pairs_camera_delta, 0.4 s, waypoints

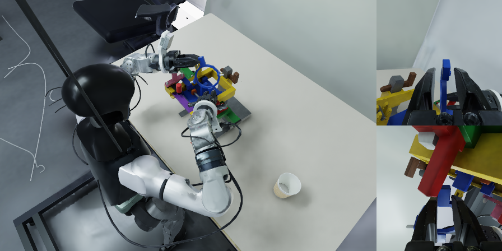R 70 -103 719, 23 -61 76, -91 15 39, 15. L 26 -193 684, 96 2 -29, -26 55 -80, 24. Camera 824, 0 -52 -85

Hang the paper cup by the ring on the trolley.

R: position x=+0 y=+0 z=+0 rotation rx=+0.0 ry=+0.1 rz=+0.0 grip=-15 | L: position x=+12 y=+1 z=-4 rotation rx=+0.4 ry=-0.2 rz=+0.1 grip=+1
